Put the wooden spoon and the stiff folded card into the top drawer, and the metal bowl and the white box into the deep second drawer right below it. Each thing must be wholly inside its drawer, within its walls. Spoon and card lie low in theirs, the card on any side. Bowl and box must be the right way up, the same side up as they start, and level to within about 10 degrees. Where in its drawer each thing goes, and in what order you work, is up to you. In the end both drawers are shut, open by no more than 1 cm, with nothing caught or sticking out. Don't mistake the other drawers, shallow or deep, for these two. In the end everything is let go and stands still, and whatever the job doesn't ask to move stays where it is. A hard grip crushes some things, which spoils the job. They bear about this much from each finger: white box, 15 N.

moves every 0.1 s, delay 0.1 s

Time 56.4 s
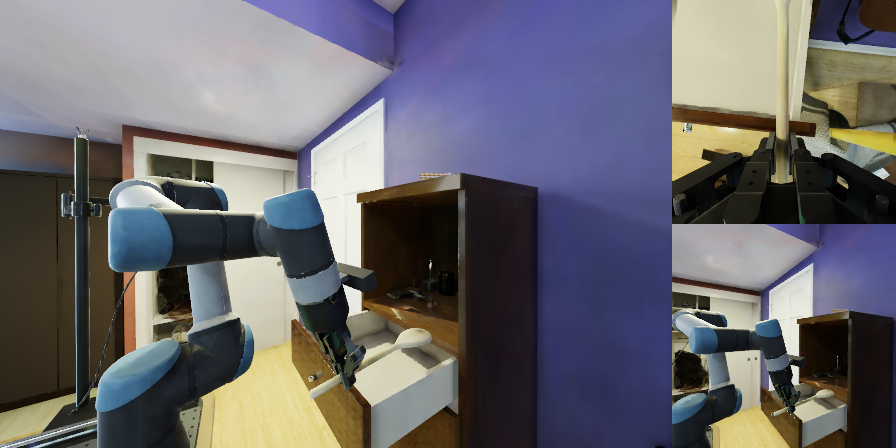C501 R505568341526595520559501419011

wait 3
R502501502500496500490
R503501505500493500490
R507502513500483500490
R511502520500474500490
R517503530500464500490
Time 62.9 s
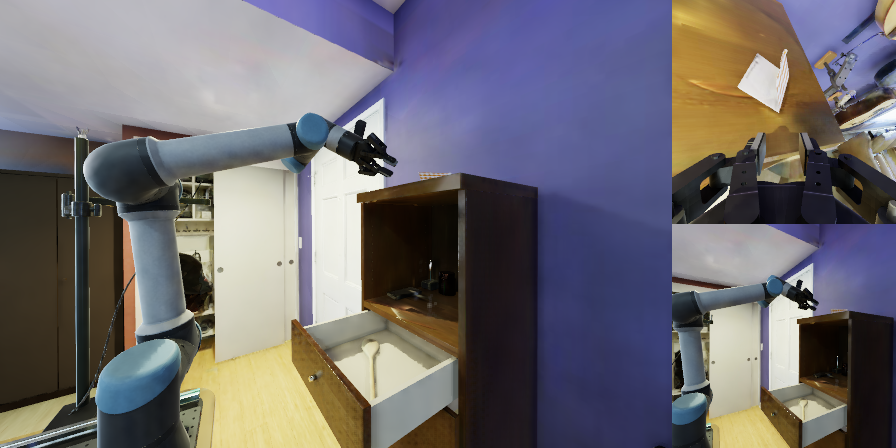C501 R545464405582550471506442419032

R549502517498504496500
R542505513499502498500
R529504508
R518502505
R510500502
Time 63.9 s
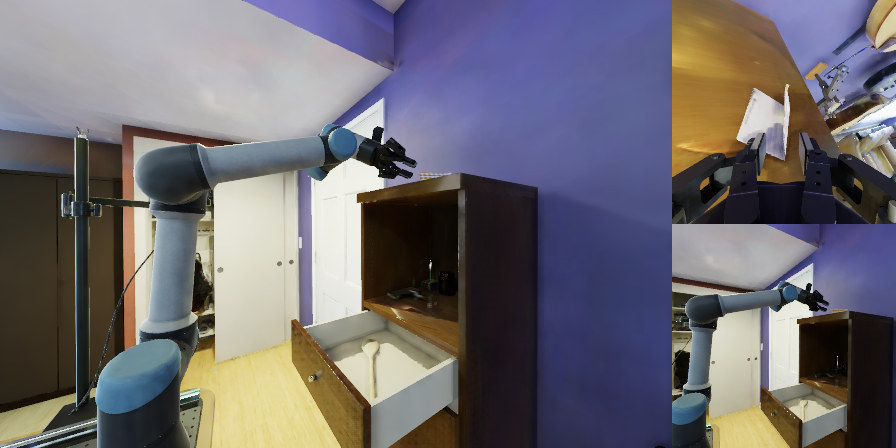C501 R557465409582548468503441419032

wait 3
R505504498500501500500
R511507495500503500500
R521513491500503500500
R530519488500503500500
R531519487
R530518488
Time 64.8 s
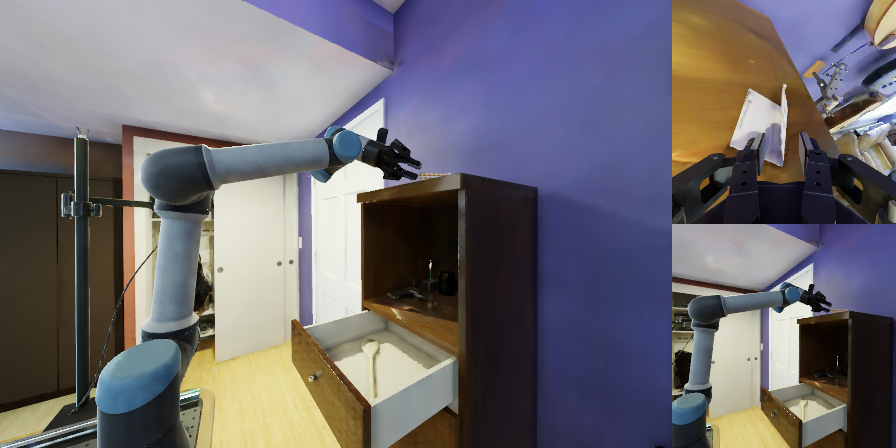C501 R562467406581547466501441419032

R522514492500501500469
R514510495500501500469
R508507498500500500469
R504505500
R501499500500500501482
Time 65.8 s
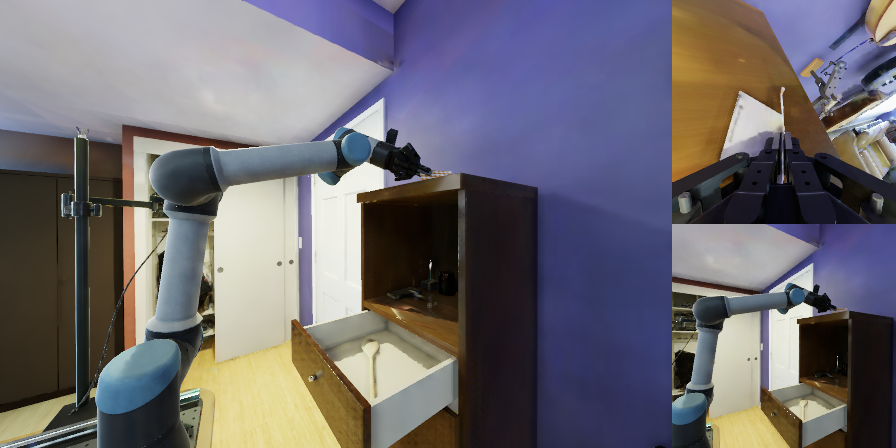C501 R566468402581548465500441419003

R472487477
R475490480
R482494486
R488496492
R493497495
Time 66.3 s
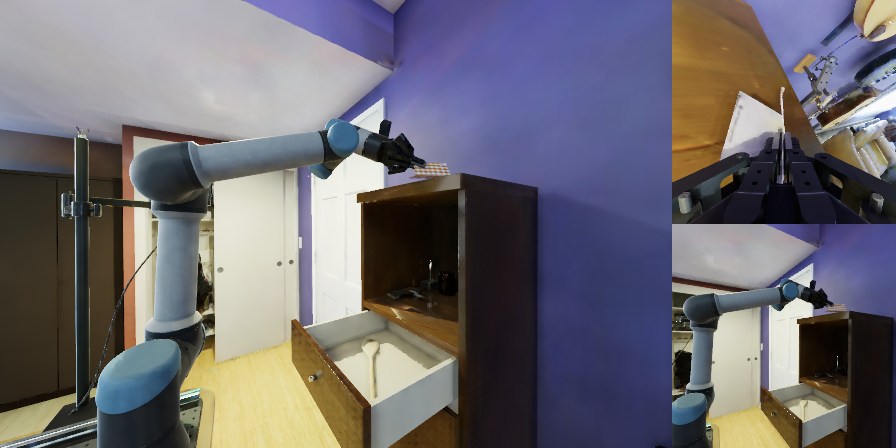C501 R559465396581548465500441419003

R495498498
R496499499
R497499500
R497499500
hold
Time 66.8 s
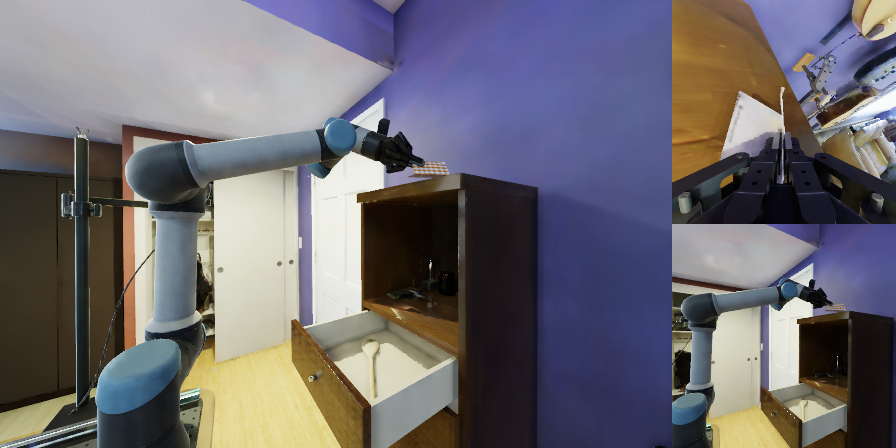C501 R558464396581548465500441419003

hold
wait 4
R497500497500498500498
R494500493500496501498
R483498483500490503498
R473496473500485505498
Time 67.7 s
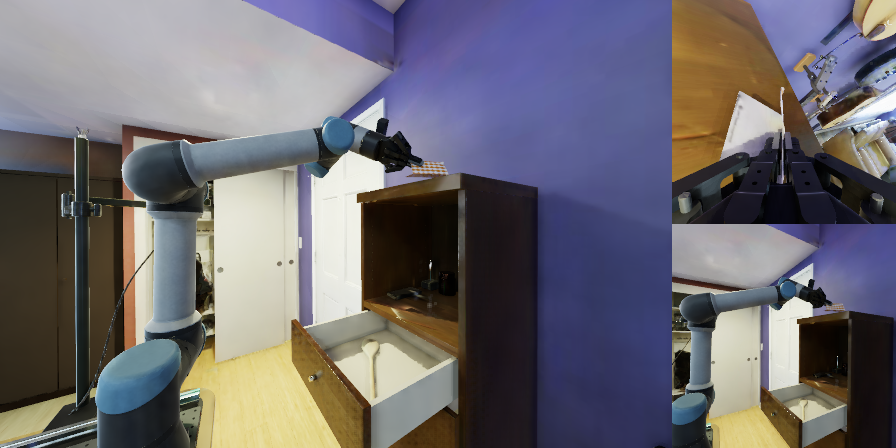C501 R557464395581548467502441419003

R460494461500478508498
R450493452500473510498
R444494448500470511498
R442495447500469511498
R448505454500471510498
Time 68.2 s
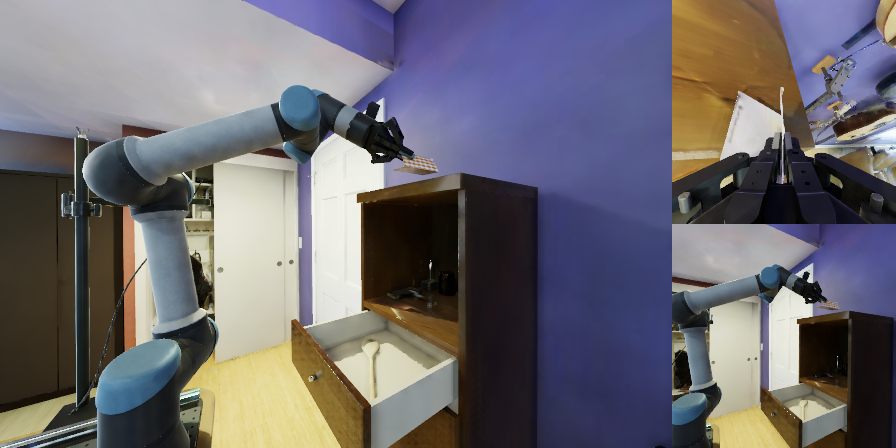C501 R544463381581557488528443423003

R455516461500474509498
R467539472500477508498
R477558480500480507498
R487579487500482506498
R493594491500483506498
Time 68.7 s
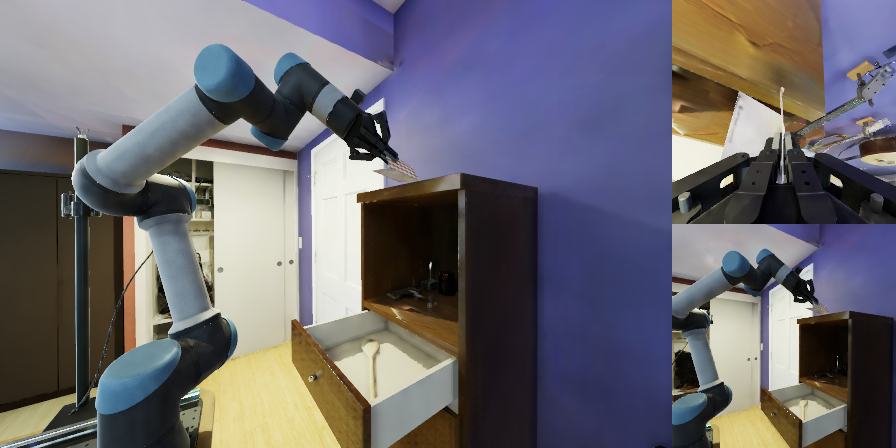C501 R533473372576564508552446434003

R496604494500484506498
R498610495500484506498
R499613496500484506498
R499614496500484506498
R499614497500485506498
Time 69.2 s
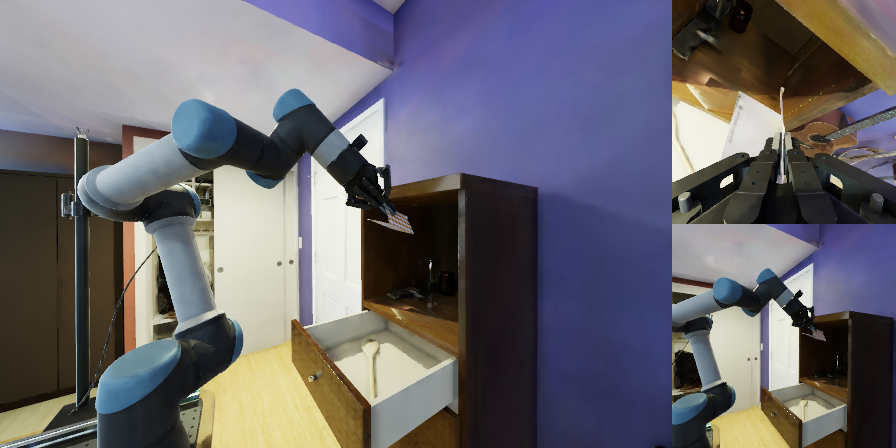C501 R532505370569569521566450444003

R500614497500485505498
R502615499499486505498
R505617500500488504498
R510617503500491503498
R513616506500493503498
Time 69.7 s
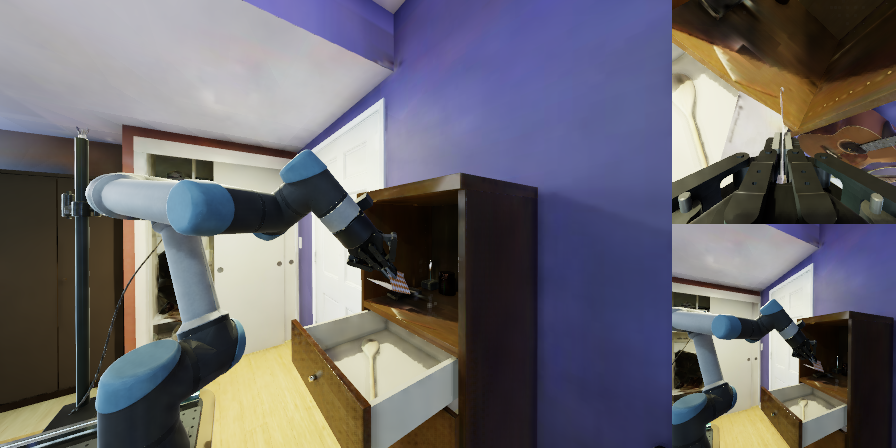C501 R533539370562572530576454454003

R515607508500496502498
R515597510
R515584509
R514575509
R513567508
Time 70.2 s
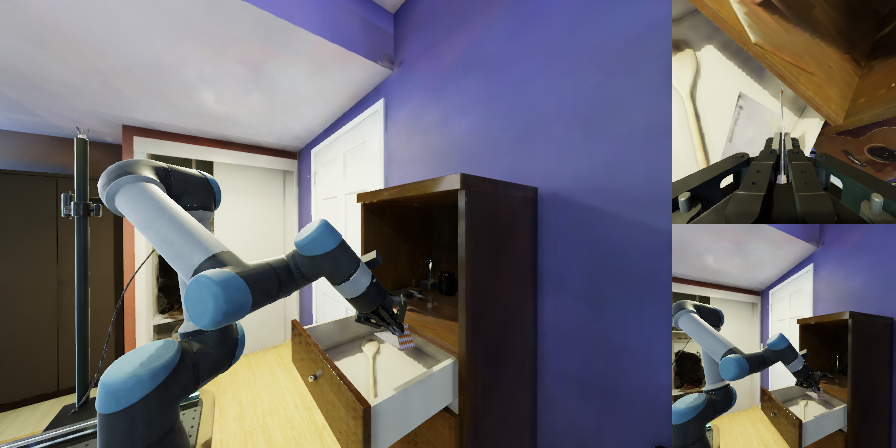C501 R537569372560573532578455457003

R512563508
R510552506
R508543505
R506530503
R504519502
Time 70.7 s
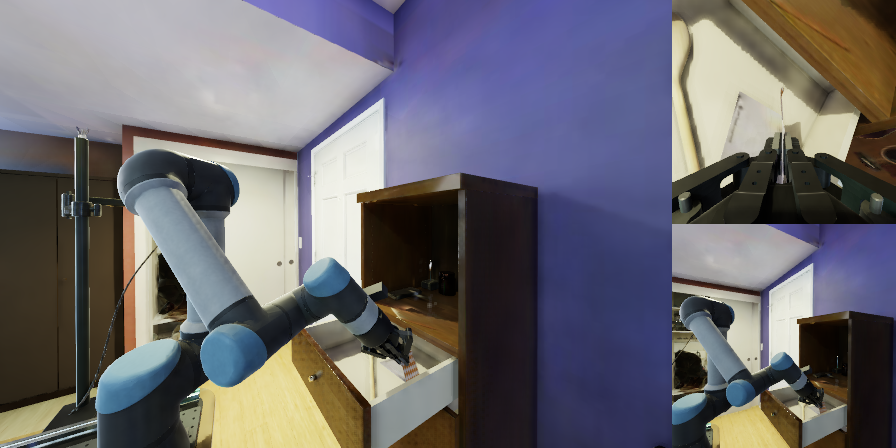C501 R541585374560573532578455457003

R502511501
R501507500
R500504500
R500503500
hold
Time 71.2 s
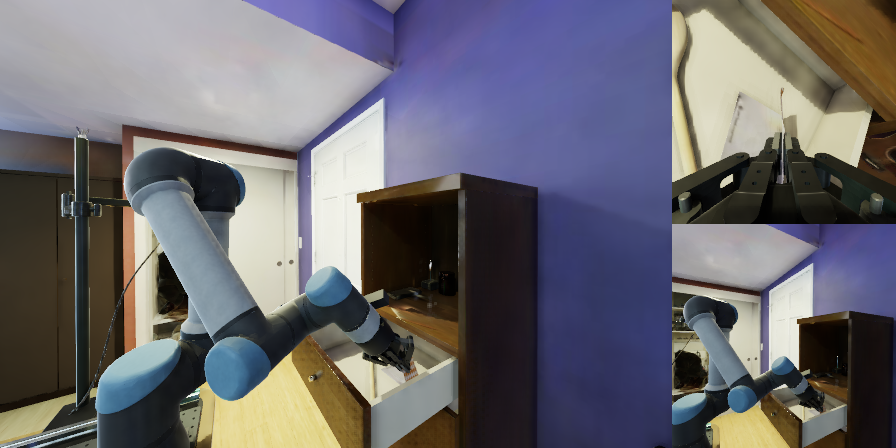C501 R541587374560573532578455457003

hold
hold
hold
hold
R500499500500500500528
R500499500500500500528
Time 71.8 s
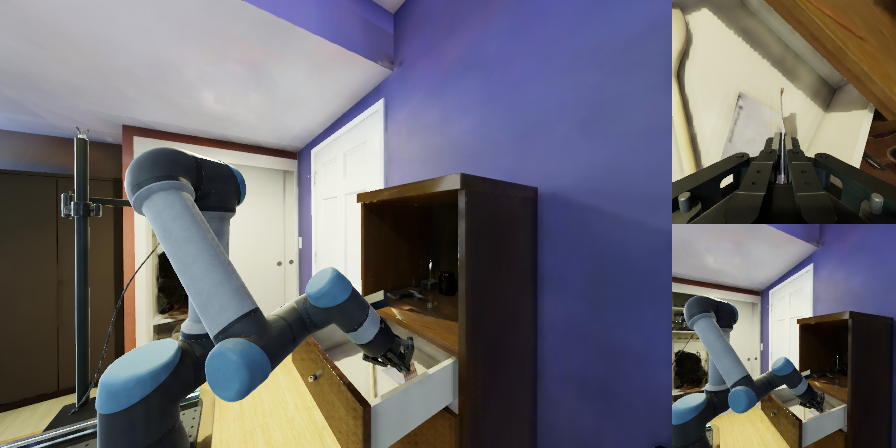C501 R541587374560574532578455457003

R498492499500500500528
R496485497500500499528
R489469494500501501515
R483454491501501502500
R473452490503504507500
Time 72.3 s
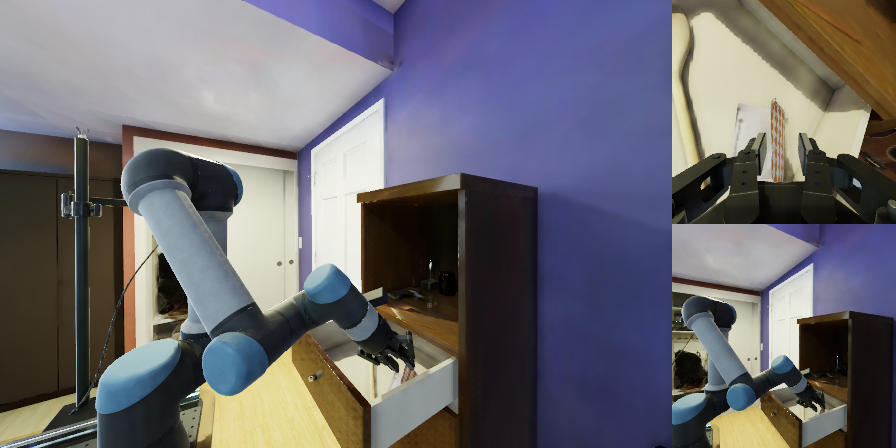C501 R539583374559574532579456457030

R464453490505507512500
R452462491508511519500
R443470491510515526500
R436476491512518531500
R432479491514520534500
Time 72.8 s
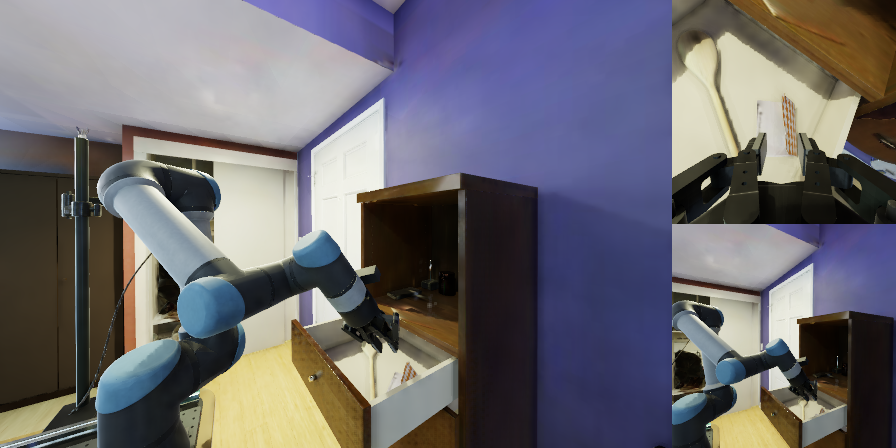C501 R526572371548582532580475446030

R429480491514520535500
R428481491515521536500
R428484488515521537500
R429487484515521537500
R436492478514520535500
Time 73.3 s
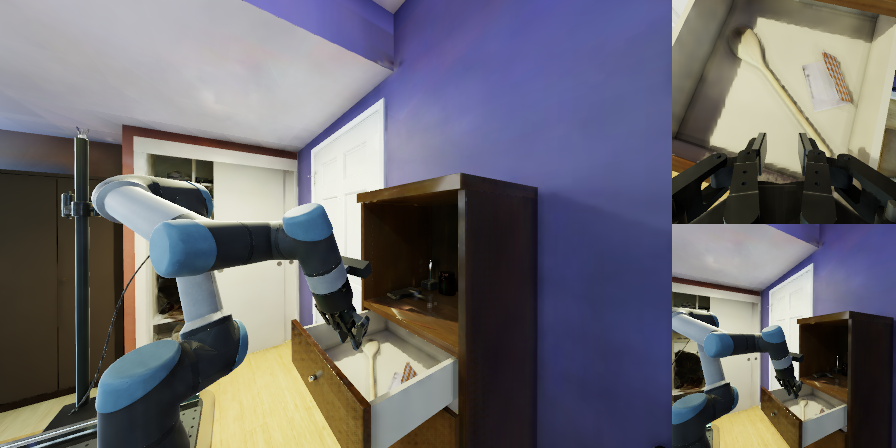C501 R505568368522590538569514429030

R442497473513518532500
R455507475510515526500
R466516478508512521500
R480531485505508514500
R491543491503505508500
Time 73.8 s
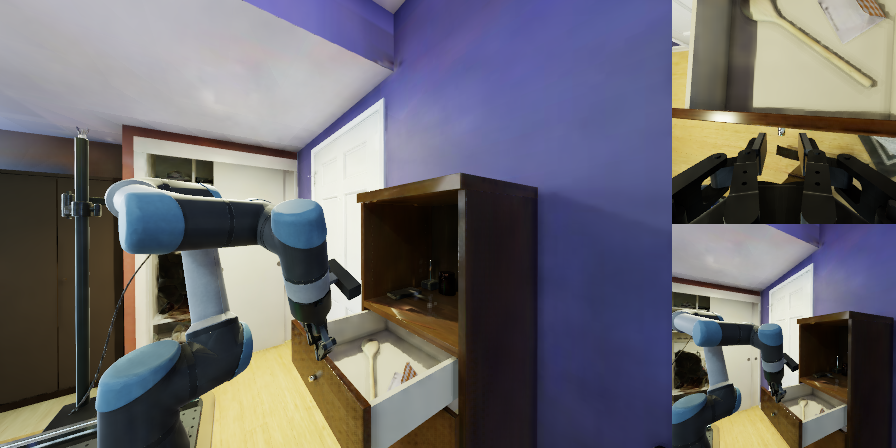C501 R490570361503588547549540422030

R498543496502503505500
R501540499
R502528500
R502518500
R501510500
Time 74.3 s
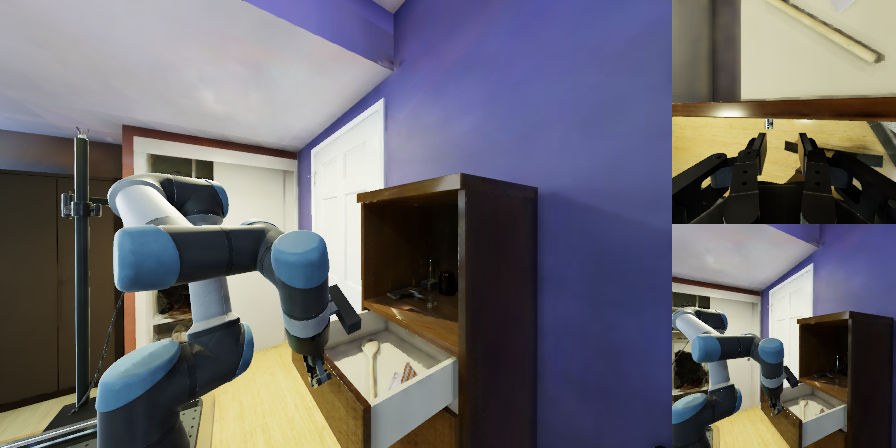C501 R489581360500588548545543422030

R501505500
R501503500
hold
hold
hold
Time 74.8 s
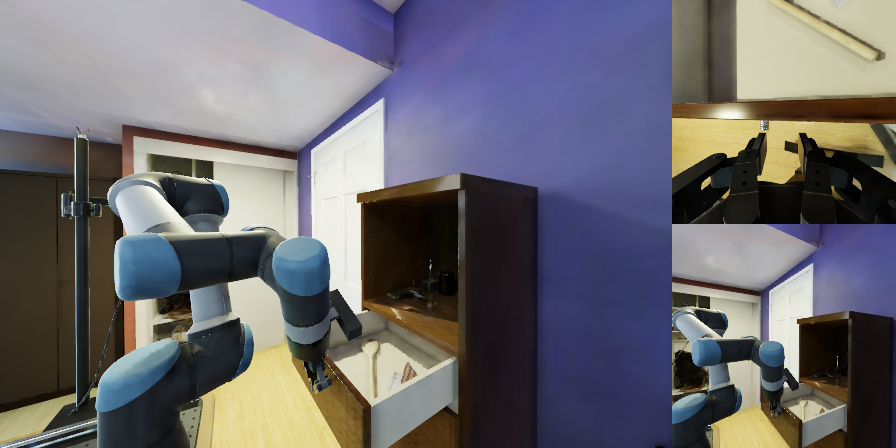C501 R490582360500588548545543422030

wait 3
R503500502
R507500504
R512500507
R517500509
R524500512499501497500
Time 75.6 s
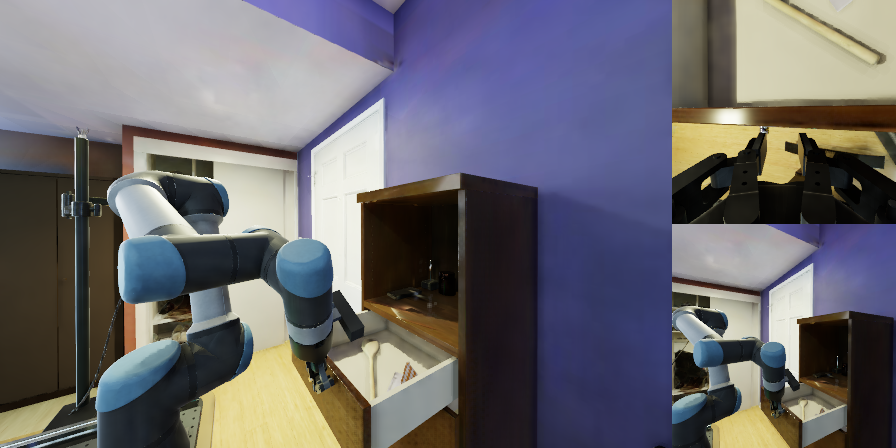C501 R491583362500588548545543422030

R529499515499501494500
R542499522497503488500
R554498528497504483500
R564498534496505479500
R571498539495505476500
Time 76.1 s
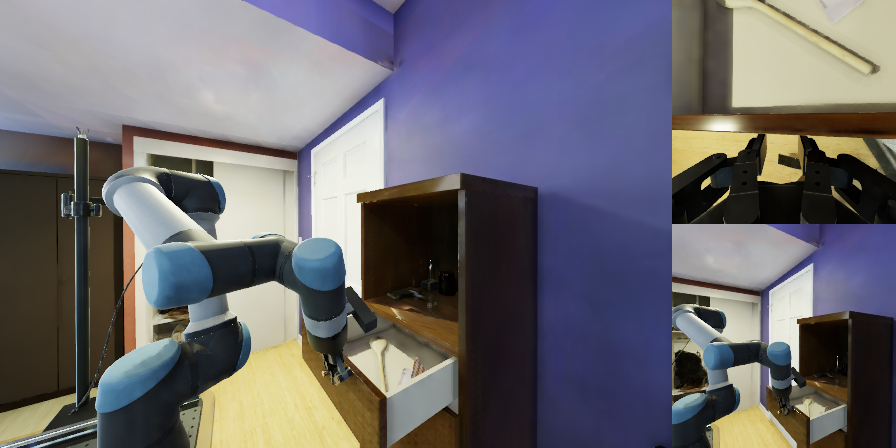C501 R503583367510588546547537419030

R574498541495505475500
R575498542495505474500
R568498539496505477500
R561498536497504479500
R555498533498503485500
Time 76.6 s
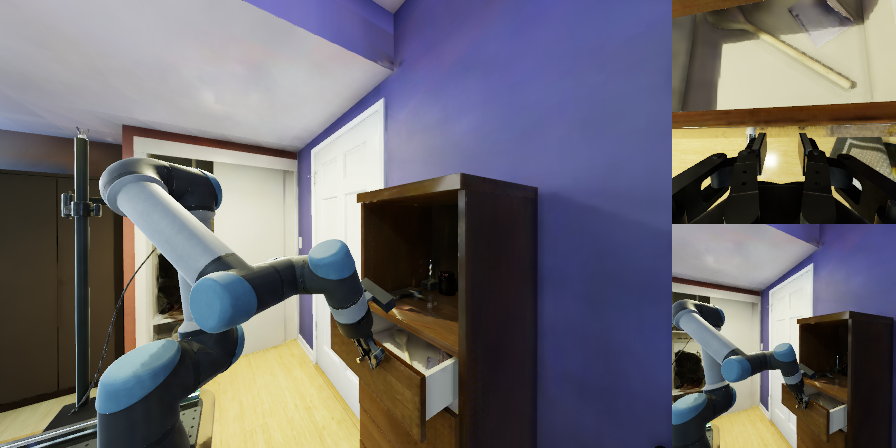C501 R526583380536585540549519415030

R551498531499502490500
R548498529499501494500
R546498527499501497500
R540499522
R533499518
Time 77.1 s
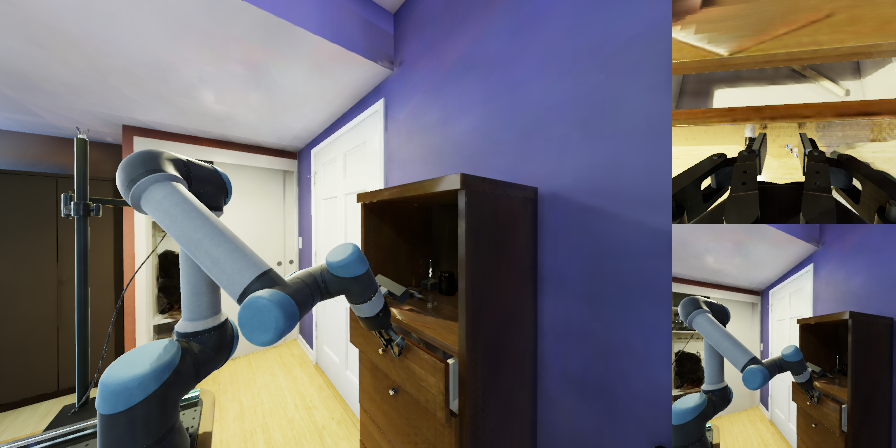C501 R539583388542582538549515414030

R523499512
R515499507
R509498503
R505498501
R503498500
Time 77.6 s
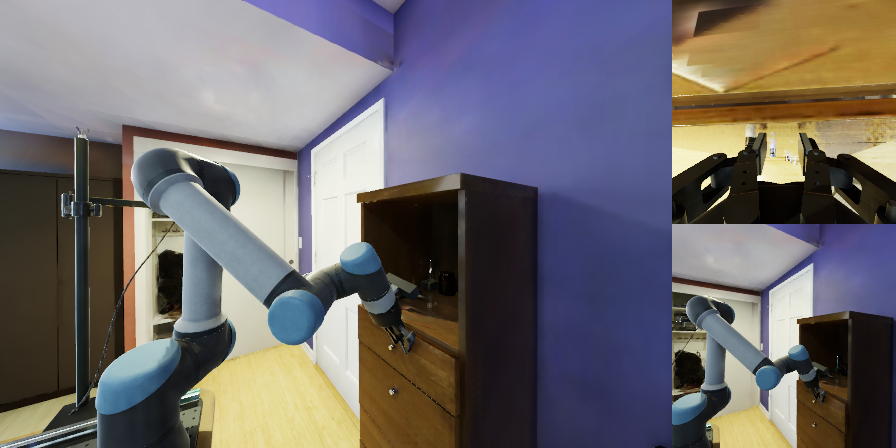C501 R545583391542582538549515414030

R502498499
hold
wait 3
R493498496
R488496494
R474487488499500499540
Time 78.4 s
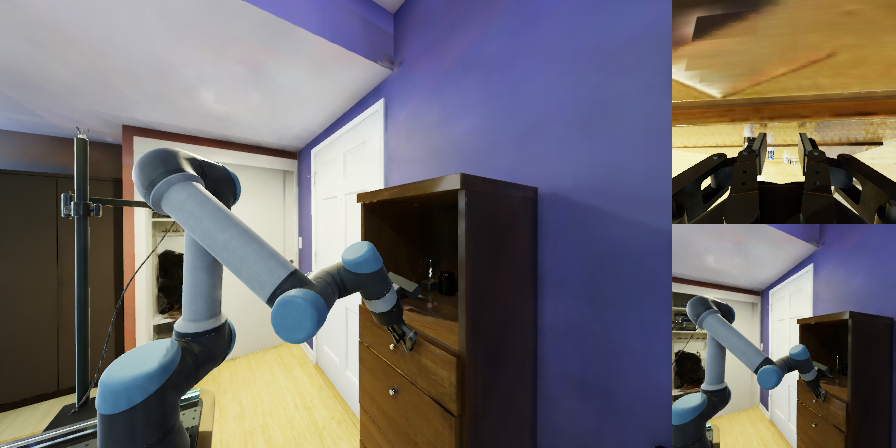C501 R545582390542582538549514414030

R462479484498500498540
R451466482496500496540
R443455482493500495540
R444453485492500494540
R446454487492500494527
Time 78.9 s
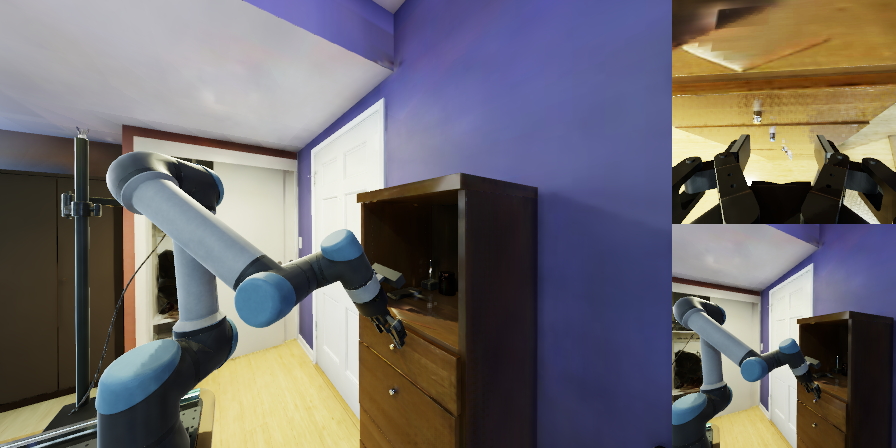C501 R531571385546582533550507413070

R457463490493500495515
R466472493495500496515
R478483495496500498505
R486491498
R492497499
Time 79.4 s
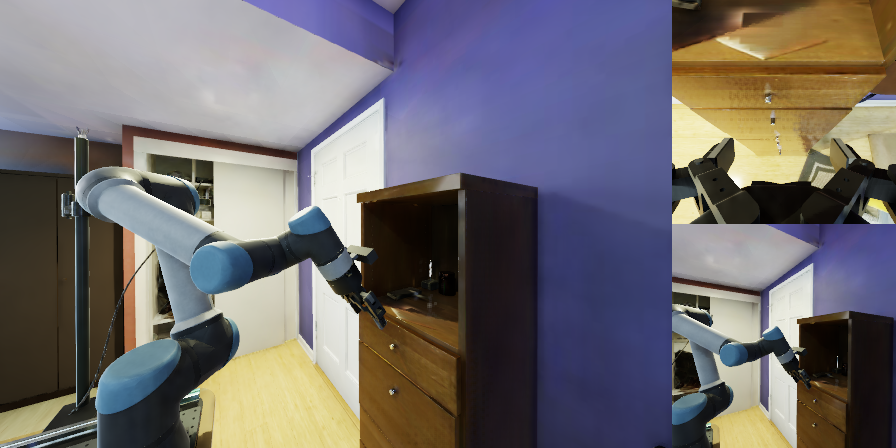C501 R522562383550582529550501413085

R495500500
R497501500
R497502500
R498502500
R498502500
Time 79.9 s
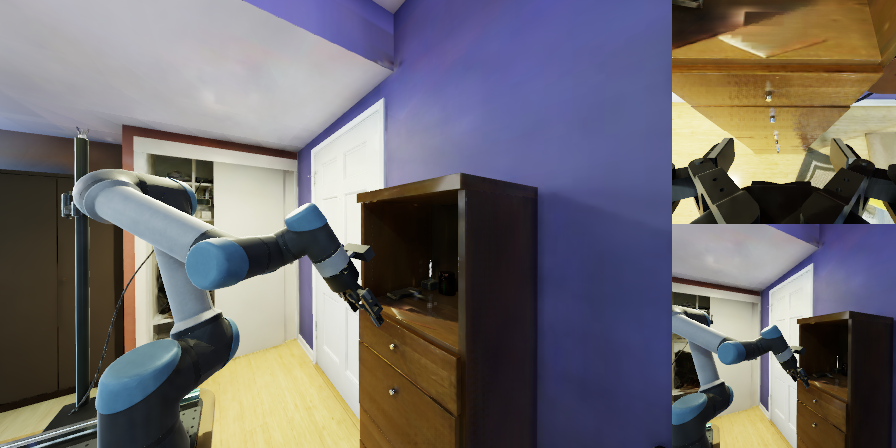C501 R521562383549582528550500413085

R499501500
hold
hold
hold
hold
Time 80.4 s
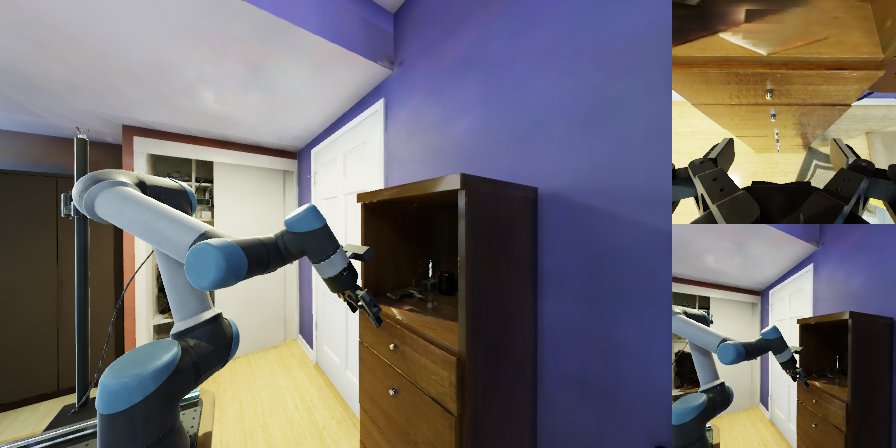C501 R521562383549582528550500413085

hold
hold
hold
hold
hold
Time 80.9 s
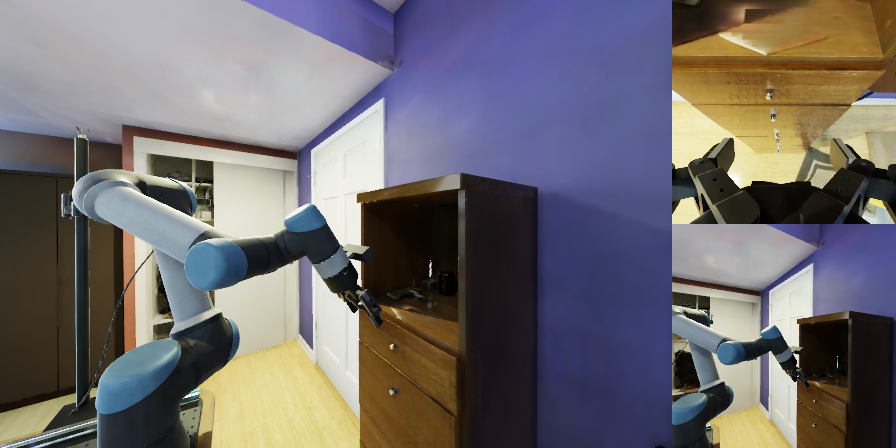C501 R521562382549582528550500413085

hold
hold
hold
hold
hold
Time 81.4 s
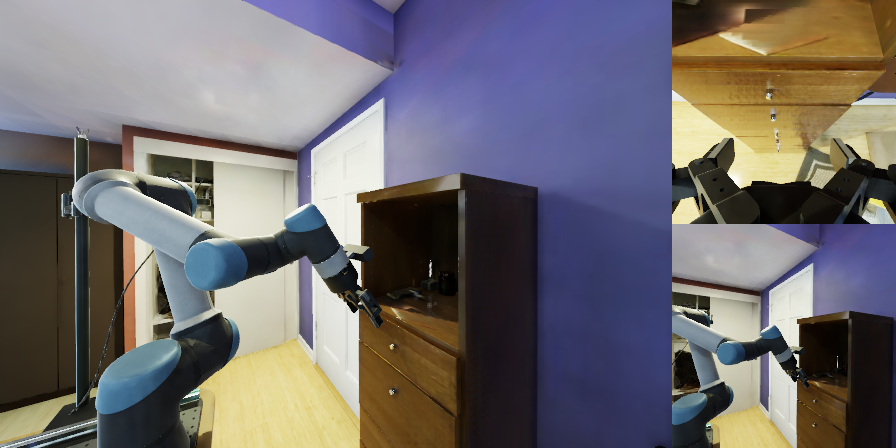C501 R521562382549582528550500413085

done
